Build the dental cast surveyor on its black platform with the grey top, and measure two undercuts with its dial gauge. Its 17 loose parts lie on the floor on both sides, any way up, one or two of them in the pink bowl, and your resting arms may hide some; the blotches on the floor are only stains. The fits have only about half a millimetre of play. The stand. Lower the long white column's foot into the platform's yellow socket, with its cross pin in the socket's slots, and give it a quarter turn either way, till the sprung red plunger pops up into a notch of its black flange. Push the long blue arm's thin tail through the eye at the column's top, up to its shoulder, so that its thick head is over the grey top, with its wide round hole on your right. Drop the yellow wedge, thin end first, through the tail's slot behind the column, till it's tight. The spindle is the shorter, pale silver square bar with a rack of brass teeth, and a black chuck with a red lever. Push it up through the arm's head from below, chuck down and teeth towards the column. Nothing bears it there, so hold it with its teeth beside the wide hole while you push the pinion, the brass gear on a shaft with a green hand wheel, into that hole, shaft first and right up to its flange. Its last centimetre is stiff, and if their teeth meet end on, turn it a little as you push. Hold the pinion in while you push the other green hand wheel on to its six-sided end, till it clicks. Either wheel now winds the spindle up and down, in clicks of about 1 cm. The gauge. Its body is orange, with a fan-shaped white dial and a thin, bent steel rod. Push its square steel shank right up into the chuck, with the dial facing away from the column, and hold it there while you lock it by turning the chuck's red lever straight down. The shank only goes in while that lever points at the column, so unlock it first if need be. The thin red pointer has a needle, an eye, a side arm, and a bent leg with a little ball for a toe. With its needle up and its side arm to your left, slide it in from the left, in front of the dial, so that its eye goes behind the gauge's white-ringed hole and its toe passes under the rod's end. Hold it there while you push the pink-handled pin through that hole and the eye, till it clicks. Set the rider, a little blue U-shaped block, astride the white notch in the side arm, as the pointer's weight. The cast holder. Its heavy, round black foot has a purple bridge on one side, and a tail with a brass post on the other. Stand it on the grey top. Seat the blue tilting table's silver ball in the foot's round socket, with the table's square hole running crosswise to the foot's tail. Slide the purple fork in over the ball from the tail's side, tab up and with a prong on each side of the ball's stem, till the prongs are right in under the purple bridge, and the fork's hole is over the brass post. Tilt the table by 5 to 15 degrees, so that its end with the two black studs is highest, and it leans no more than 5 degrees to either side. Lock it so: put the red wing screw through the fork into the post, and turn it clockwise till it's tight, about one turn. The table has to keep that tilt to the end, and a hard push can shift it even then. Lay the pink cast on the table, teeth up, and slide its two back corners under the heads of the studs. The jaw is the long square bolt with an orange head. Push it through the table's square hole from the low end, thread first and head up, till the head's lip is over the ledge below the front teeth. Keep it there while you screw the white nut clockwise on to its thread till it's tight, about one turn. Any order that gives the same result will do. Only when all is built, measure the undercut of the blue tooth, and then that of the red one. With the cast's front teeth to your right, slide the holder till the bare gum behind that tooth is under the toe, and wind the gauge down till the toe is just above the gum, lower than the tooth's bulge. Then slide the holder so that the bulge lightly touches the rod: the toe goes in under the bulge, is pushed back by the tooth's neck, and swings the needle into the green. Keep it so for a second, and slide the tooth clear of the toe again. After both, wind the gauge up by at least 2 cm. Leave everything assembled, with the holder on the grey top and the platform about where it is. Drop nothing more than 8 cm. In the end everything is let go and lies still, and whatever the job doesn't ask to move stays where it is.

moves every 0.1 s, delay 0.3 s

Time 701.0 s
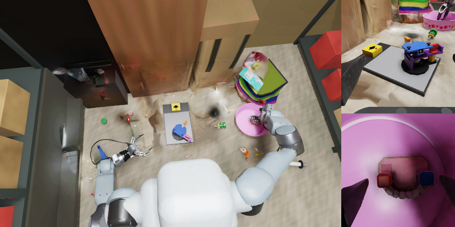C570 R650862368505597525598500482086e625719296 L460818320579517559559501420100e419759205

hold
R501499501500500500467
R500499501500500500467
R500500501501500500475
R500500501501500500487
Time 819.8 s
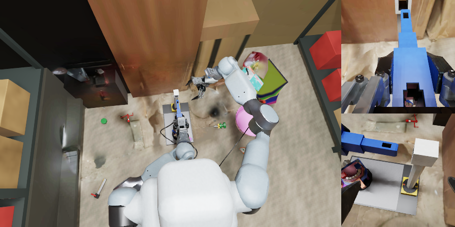C570 R521789388435573481468495594101e597718319 L509796358491552585599501510034e440771243

L497499508
L498500505
L499501502
hold
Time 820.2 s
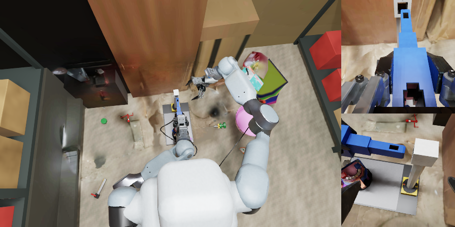C570 R521789388435573481468495594101e597718319 L509796361491552585599501510034e439770246

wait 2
L498498504
L497497507
L497497506
L498500504
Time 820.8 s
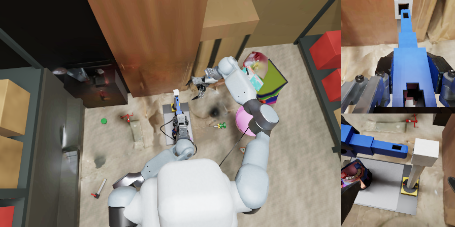C570 R521789388435573481468495594101e597718319 L508796362491552585599501510034e439770247

L499501504
L499500506e496497512
L499500506e496497513
L498499507
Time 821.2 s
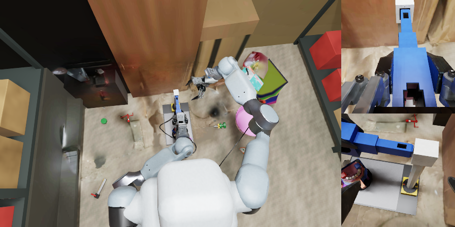C570 R521789388435573481468495594101e597718319 L507795364491552585599501510034e439770249

L498500505
L499500503
hold
hold
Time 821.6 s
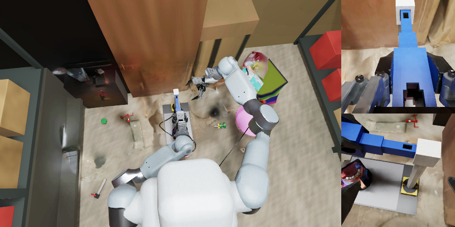C570 R521789388435573481468495594101e597718319 L507795367491552585599501510034e438769252

hold
L500500504
L499500507
L499500508
L499500507
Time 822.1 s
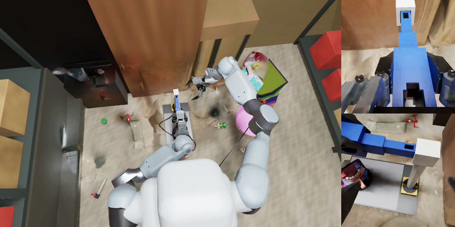C570 R521789388435573481468495594101e597718319 L507796367491552585599501510034e438769253

L499500507
L498500507e494496512
L499500505e493495511
L498499502
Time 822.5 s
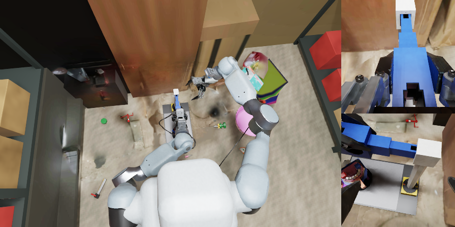C570 R521789388435573481468495594101e597718319 L507796370491552585599501510034e438768255

hold
hold
hold
L499500504
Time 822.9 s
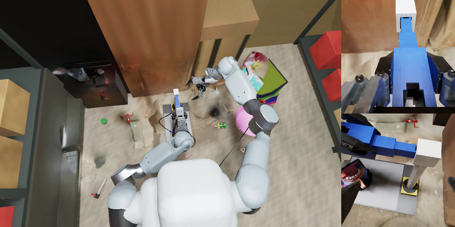C570 R521789388435573481468495594102e597718319 L507796372491552585599501510034e437767258

L499500507
L499500508501500499490
L499500508
L499500508
L499500509e498495513
L499500506e497495512
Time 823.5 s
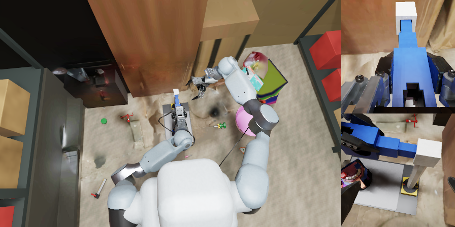C570 R521789388435573481468495594102e597718319 L506796374491552585599500510034e437767259

L498499503
hold
hold
hold
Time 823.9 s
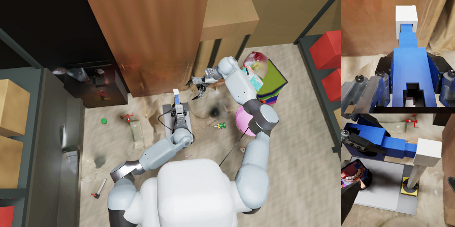C570 R521789388435573481468495594102e597718319 L506796377492552585599500510034e436765262

L500500505
L499500508
L499500509
L498500508
L499500507
L500500507e496495511
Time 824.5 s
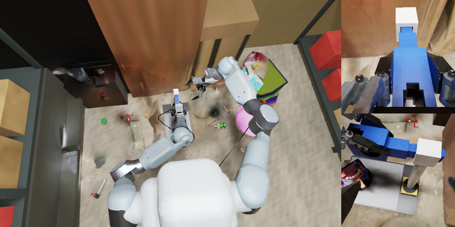C570 R521789388435573481468495594102e597718319 L506796379491552585599500510034e436765263

L500500507e496494513
L499500505
hold
hold
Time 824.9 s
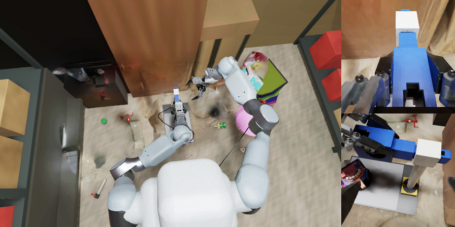C570 R521789388435573481468495594102e597718319 L506796381492552585599499510034e436764266

hold
R511506492500500497460 L499500501500500500514
R523512484501501495460 L499500501500500500509
R530517479501501494460 L499500500500500500507
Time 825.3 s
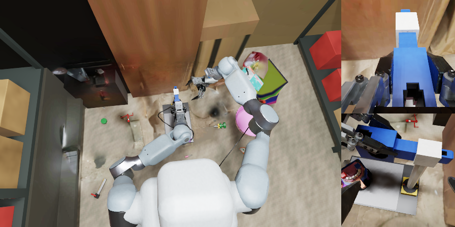C570 R521789388435573481468495594102e598718318 L506796382492552585599500510034e435763267

R519512485500500496460e521492491 L500503498
R515510485500500496465e519488493 L500503498
R524512483502500494477 L500503498e496496505
R532515480501500494491 L501503498e495496506
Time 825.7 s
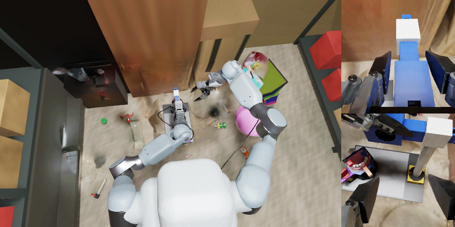C570 R529794383439577483469496595055e606717314 L505795382491551586599499510042e435763268

R518510485500500497500 L500502499
R516510485500500496500 L501500492
R523513482501500495500e519489488 L501497485
R530517479501501494500e523487485 L503496481
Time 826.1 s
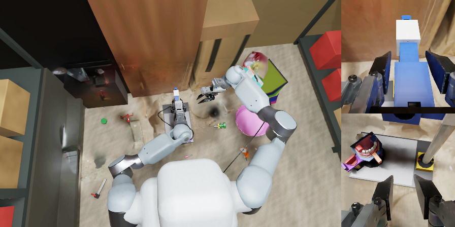C570 R537798377444581485469497595026e614714309 L505795382492551586599499510042e434762269

R520510486500500496500 L503500487
R516508486501500496500 L495496486500502500500
R522511483501500495500 L487491481501504500500
R530516478501501494500 L484489477502506499500
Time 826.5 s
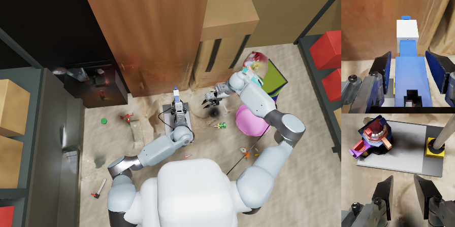C570 R546803371449585486470498595026e621711305 L506792379491551586599499510042e432762267

R518511486500501497500 L493494484501505499500
R517510485500500497500 L486496490502506499500
R522512483501500495500 L476494491504510498500
R530516477500501494500 L462494490505510499500
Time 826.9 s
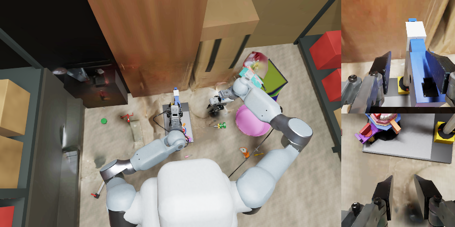C570 R555807366454588488471498596026e627710299 L500788373496548587600499506042e422760262

R518510484500500497500 L478496493503507500500
R517510485500500496500 L481499489502507500500
R522513483501501495500 L477498484503510498500
R529516478501501494500 L464501481504510499500
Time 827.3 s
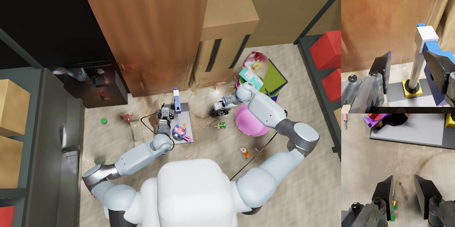C570 R563812360459591489471498596026e631708294 L490785371507543590600497493042e405752256

R519511484500500496500 L479501487502506500500
R517510485500500497500 L481504484502505500500
R523512483501501495500 L480502478504509498500
R531516477500502494500 L467509474503509500500
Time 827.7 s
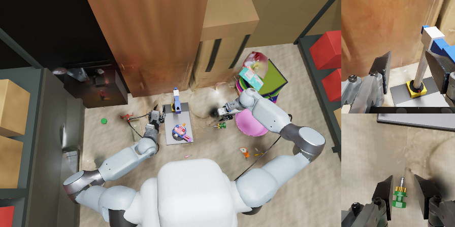C570 R572817354466593491472499596026e635706289 L480783366519537591598496481042e391740247

R517510484500500497500 L479509483501506500500
R517510485500500496500e506492492 L482510481501505500500
R523512483501501495500e507491490 L481508475502507499500
R530515478501501494500 L472514470502508500500
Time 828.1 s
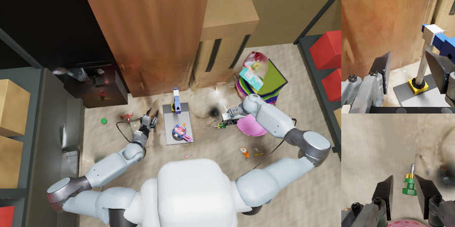C570 R580821348471595493473499596026e638705284 L471782359530531590595496470042e381728239

R519509486500501496500 L482512480501505500500
R517510484500500497500 L482514479500504501500
R523512483501500495500 L483510472502507499500
R530516476500501494500 L474516468502507500500
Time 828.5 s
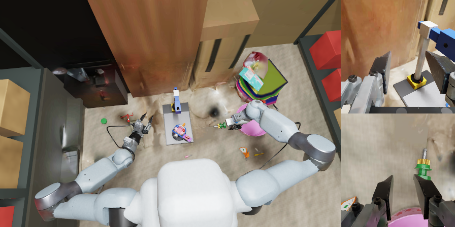C570 R589826342477597494473499596026e641702280 L463784351539526588592496460042e376718234

R518510484500501497500 L483514478500504501500
R518510484500501496500 L484515478500504501500
R524512483501501495500 L485511471502506499500
R529515477500501494500 L477519466501506501500
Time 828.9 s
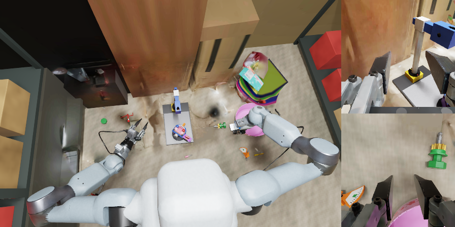C570 R597830336483598496474500597026e642701276 L456786342547521586588497453042e374711230

R520510483500501496500 L485515477500504501500
R517510484500500497500 L485514478500504500500e500498491
R523512483501500495500 L485512471501505499500e505507471
R530515477500501494500 L478518467501505500500
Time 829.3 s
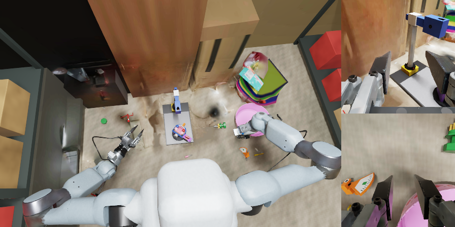C570 R606835330490599497475500597026e644700273 L450789332554518582584498446042e373708228

R519510483500501496500 L483512477
R519510484500501496500 L479513477501501501500e518518455
R524512483501501495500 L481512472502504500500
R530515476500501494500 L475516467501504500500
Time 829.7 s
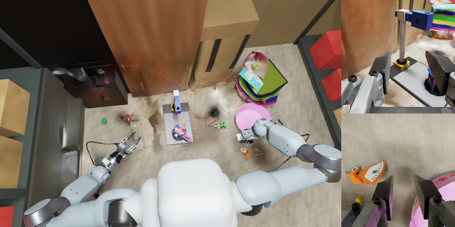C570 R615839324495600499475500597026e645699270 L446792322561514578579499439042e376712217

R521510483500501496500 L480511481e523520467
R521510484500501496500 L488506494e517514479
R526512483501501495500 L496501499
R530514477500501494500 L498502499
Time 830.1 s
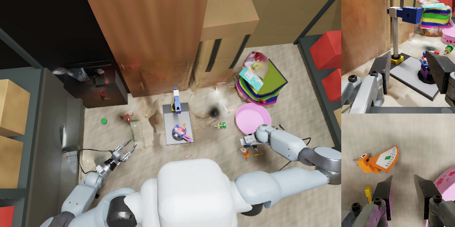C570 R623844318502600500476500597026e646698268 L440796311567512574574501433042e384720202

R521509483500501496500 L500503497e513511488
R516507487500501497500 L500503497e518515484
R517507489501501497500 L498501499
R517507488500501496500 L498501499
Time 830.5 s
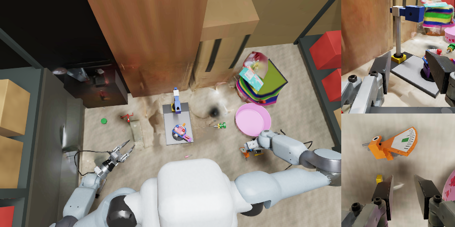C570 R631849312508600502477500597026e646698267 L438797311566512574575501433042e388723197

R515505489500500497500 L500502497e515512489
R511504492500500498500 L500503497e520516486
R509504492 L498500499
R509503494 L498501499
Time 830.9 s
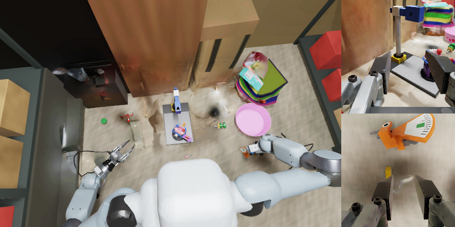C570 R637851309512599503478500598026e646698266 L438797311566512574574501433042e393728193

R508503494500500498500 L500502498e514510493
R507503494 L500502497e518514491
R506503493500500498500 L498500500
R504502496
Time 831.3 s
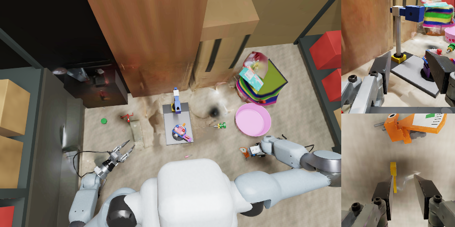C570 R640853307513599503478500598026e646698266 L438797311566512574575501434042e397731190

R502501497 Le504503499
L501502498e504503498
hold
hold
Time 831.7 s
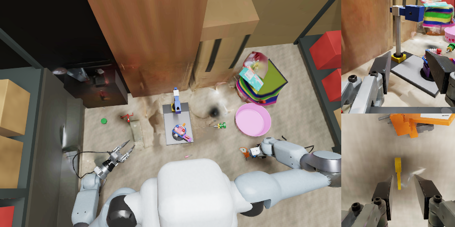C570 R642853305515599503478500598026e646699266 L438797311566512574575501434042e402734188

L500501499
L500501499
hold
hold
hold
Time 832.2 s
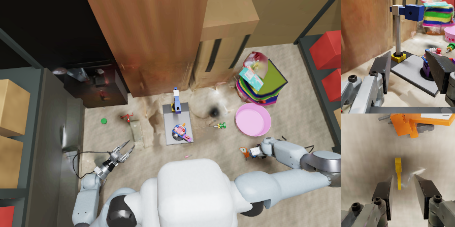C570 R642853305515599503478500598026e646699266 L438797311566512575575501434042e402735187

hold
R502512498500500501500
R503521496
R503522494499500501500
R503514496
R503511499
R502511500
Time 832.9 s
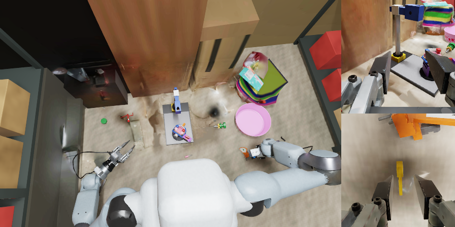C570 R642859304514599503478500598026e645702268 L438797311566512574575501434042e402735187

R500511500
R501509500
R501508500
R501507500
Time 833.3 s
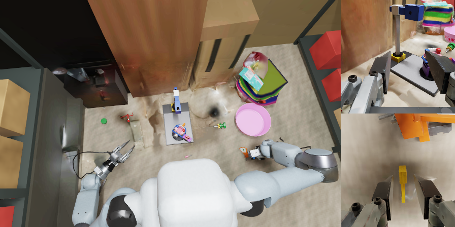C570 R643863304514599503478500598026e644705270 L438797311566512574575501434042e402735187

R500505500
R500504500
R499504500
R500503500
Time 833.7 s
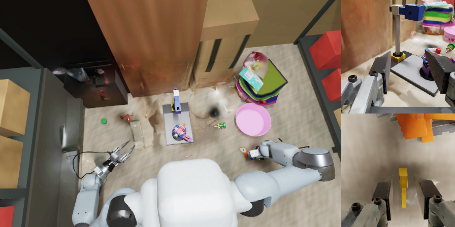C570 R644866304514599503478500598026e643708271 L438797311566512574575501434042e402735187

R499503500
hold
hold
hold
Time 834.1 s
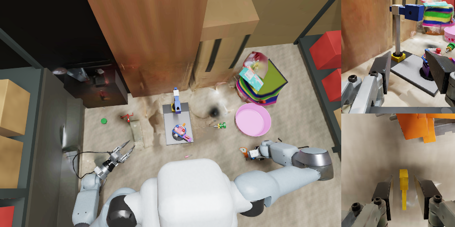C570 R644868304514599503478500598026e642709271 L438797311566512574575501434042e402735187

hold
R499500500500500501474
R500500500500500501474
R501500500500500500484
R501500500500500499491
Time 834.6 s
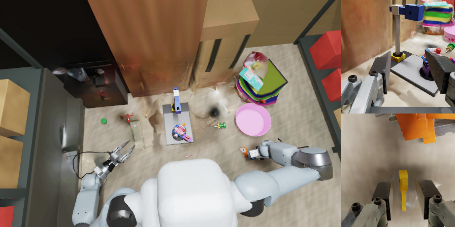C570 R644868304514599503478500598022e642709271 L438797311566512574575501434042e402735187

R501500500500500499491
R500500499500500500491
hold
hold
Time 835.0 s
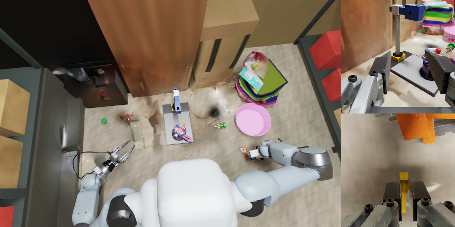C570 R644868304514599503478500598010e642709271 L438797311566512574575501434042e402735187

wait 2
R499484499
R499469499
R494456509502502502491
R484451516504504504491
R470455526507507507491
R460462531508510509491
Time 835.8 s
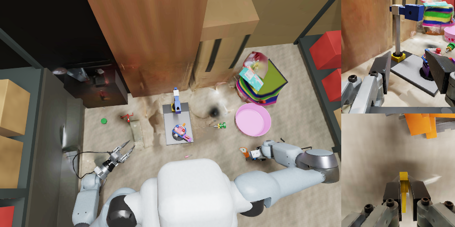C570 R644860302513599502478501598010e645703268 L438797311566512574575501434042e402735187

R456465533508510510491
R458465533509510510491
R459465533509510510491
R459465532508510510491
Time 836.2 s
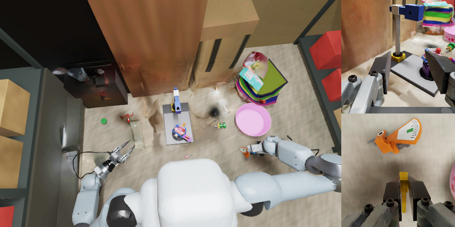C570 R632844310504600509490492599010e648693261 L438797311566512574575501434042e402735187

R458465534508511510491
R459466534509511510491
R458467533509510510491
R458467532508510510491
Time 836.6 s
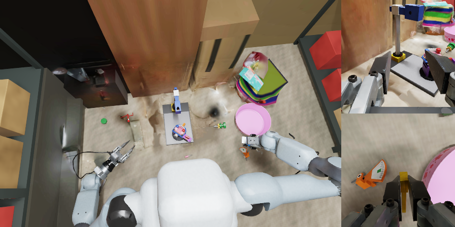C570 R615831322492598520508481598010e649688257 L438797311566512574575501434042e402735187

R464472528507509509491
R470477524507507507491
R473480521506507506491
R480485515504504504491
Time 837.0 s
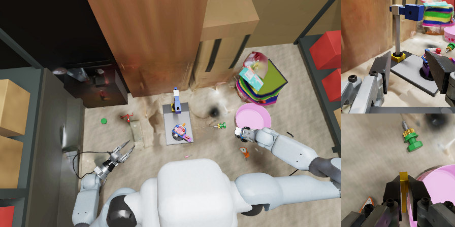C570 R598819334482593532527473593010e649687256 L438797311566512574575501434042e402735187

R480485516504504505491
R477483520505506506491
R471480522506506506491
R479486515504504504491
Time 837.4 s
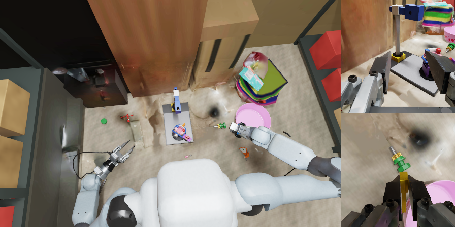C570 R589813340478589540537470588010e649688257 L438797311566512574575501434042e402735187

R479487515504504505491
R476484520505506506491
R470481522505506507491
R479486515504504505491
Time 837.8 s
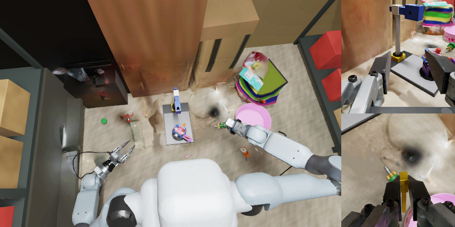C570 R580808346475585547547468582010e648689259 L438797311566512574575501434042e402735187

R480486515504504504491
R476485519505507506491
R468482521506507507491
R478488513504504505491
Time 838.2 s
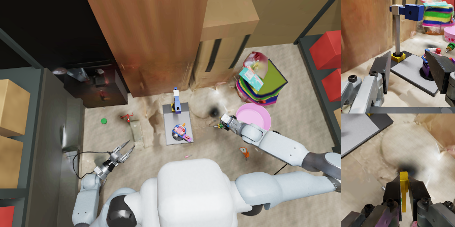C570 R571802353473580554556468576010e648692262 L438797311566512574575501434042e402735187

R478489513503503505491
R477487518505506506491
R469483522506507507491
R479489513503504505491e494506517
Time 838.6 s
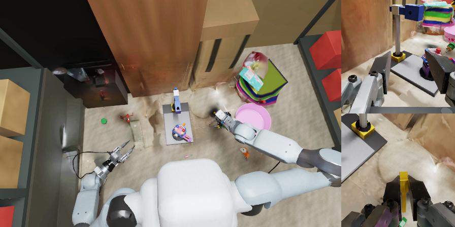C570 R562797359472574561565468569010e646696267 L438797311566512574575501434042e402735187

R478489514504504505491e493506518
R477487519505507506491
R468485520506507507491
R480489515504504504491
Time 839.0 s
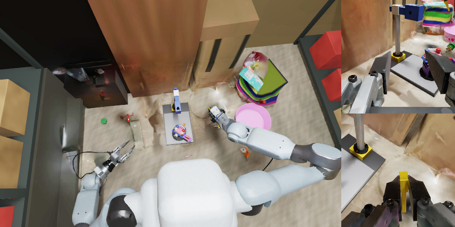C570 R553793366471568568573470561010e643701274 L438797311566512574575501434042e402735187

R479491514503504505491
R477488520505507507491
R468486521506507508491
R480492514504505504491
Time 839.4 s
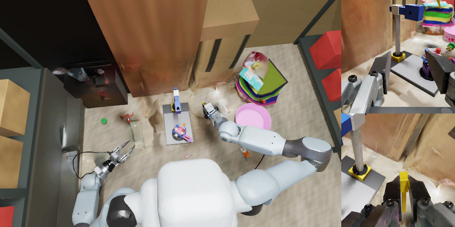C570 R543789373473561575581473551010e638708282 L438797311566512574575501434042e402735187

R480492515504505505491
R477490520505507507491
R469488522505507507491
R480492515503505504491
